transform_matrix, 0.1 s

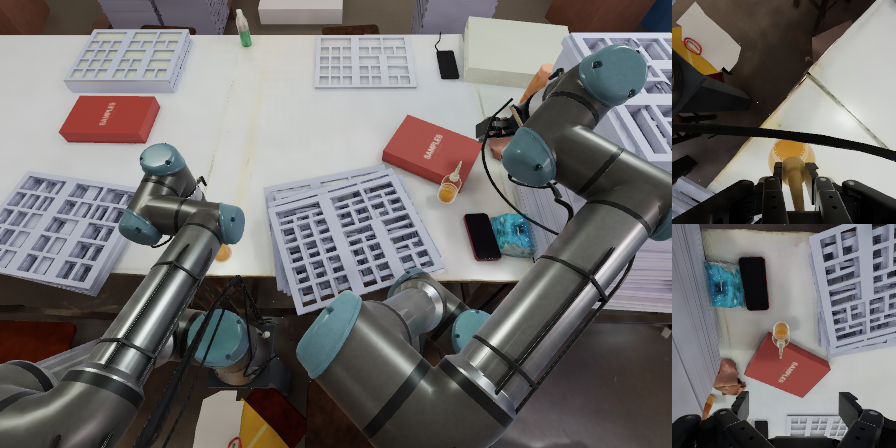R 376 -329 421, 49 2 -87, -2 100 1, 87. L 285 371 148, 0 0 -100, 76 65 0, 26. Camera -171 19 984, 51 1 -86, 1 -100 -1
right matrix: -0.871 -0.016 0.491 0.376 -0.009 1.000 0.016 -0.329 -0.491 0.009 -0.871 0.421; gripper: 0.087
left matrix: -0.654 0.756 0.004 0.285 0.756 0.654 0.002 0.371 -0.001 0.004 -1.000 0.148; gripper: 0.026

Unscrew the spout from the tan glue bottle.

left matrix: -0.514 0.858 0.004 0.292 0.858 0.514 0.001 0.398 -0.001 0.004 -1.000 0.150; gripper: 0.000
